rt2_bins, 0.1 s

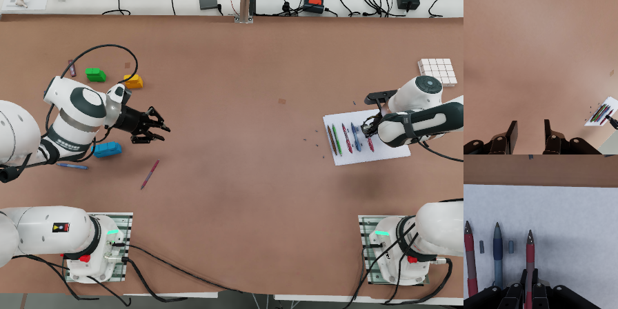R 385 -489 29, 0 0 -100, 15 -99 0, 9. L 332 286 160, -3 -66 -75, 64 -59 49, 36. Camera -38 56 1038, 32 0 -95, 0 -100 0

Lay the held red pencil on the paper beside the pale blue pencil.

0 128 128 128 128 128 128 253 128 128 128 128 129 128 152
